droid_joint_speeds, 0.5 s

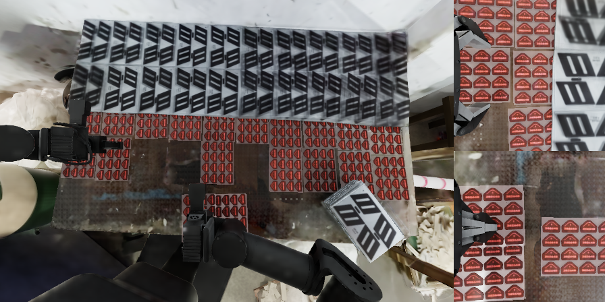R joints -35 -34 95 -123 -111 20 -85, 155 -17 21, 13 4 -99, 40 -92 2, 0. L joints -78 92 -126 -122 124 13 45, 242 394 36, 15 6 -99, 37 -93 0, 94. Camera 275 -50 751, 15 7 -99, 39 -92 0

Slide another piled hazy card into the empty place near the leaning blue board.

[-0.08, 0.04, 0.10, 0.00, -0.03, -0.09, 0.00, 1.00, 0.00, 0.00, 0.00, -0.01, 0.00, -0.01, 0.00, 0.12]
